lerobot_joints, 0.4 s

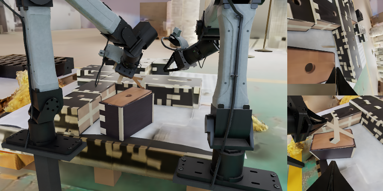R joints 13 99 68 -24 -51 -39, 369 -15 263, 19 83 -52, 94 -30 -14, 0. L joints -32 90 52 -14 -49 -105, 375 142 246, 75 42 -51, 63 -20 75, 2. Camera -474 -203 430, 91 30 -30, 31 -95 0
{"right_j1.pos": 12.7, "right_j2.pos": 99.3, "right_j3.pos": 68.0, "right_j4.pos": -24.0, "right_j5.pos": -50.6, "right_j6.pos": -38.6, "right_grip.pos": 0, "left_j1.pos": -32.4, "left_j2.pos": 89.7, "left_j3.pos": 52.1, "left_j4.pos": -14.0, "left_j5.pos": -49.0, "left_j6.pos": -104.9, "left_grip.pos": 2}

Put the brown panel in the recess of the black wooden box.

{"right_j1.pos": 12.7, "right_j2.pos": 99.3, "right_j3.pos": 68.0, "right_j4.pos": -24.0, "right_j5.pos": -50.6, "right_j6.pos": -38.6, "right_grip.pos": 0, "left_j1.pos": -31.6, "left_j2.pos": 94.3, "left_j3.pos": 56.5, "left_j4.pos": -19.1, "left_j5.pos": -47.1, "left_j6.pos": -104.6, "left_grip.pos": 0}
